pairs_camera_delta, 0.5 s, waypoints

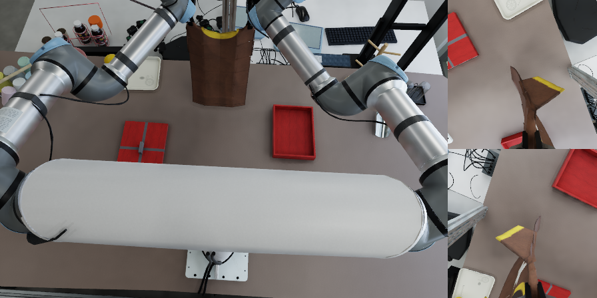R 102 -489 1234, -27 46 84, 36 86 -36, 11. L -131 -503 1235, 22 49 84, 47 -81 35, 11. Camera 1443, 2 -39 -92

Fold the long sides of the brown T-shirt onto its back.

R: position x=+2 y=-7 z=-3 rotation rx=+0.1 ry=-0.2 rz=-0.2 grip=-11 | L: position x=+1 y=-7 z=-3 rotation rx=+0.1 ry=+0.2 rz=+0.3 grip=-10
